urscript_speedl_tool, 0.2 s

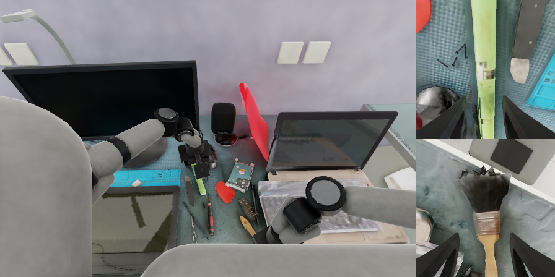R 165 593 167, 1 100 1, -90 1 -44, 52. L -42 595 440, 1 100 0, -96 1 -28, 37. Base. Camera 630, 0 72 70, 100 0 0

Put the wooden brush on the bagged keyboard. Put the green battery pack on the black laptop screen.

speedl(in_tool([0.002, 0.006, 0.024, -0.01, -0.01, 0.00]), a=5) # right
rq_move(106) # right
speedl(in_tool([0.012, 0.009, 0.023, -0.01, 0.00, -0.01]), a=5) # left
rq_move(148) # left
set_base([0.000, 0.000, 0.00])
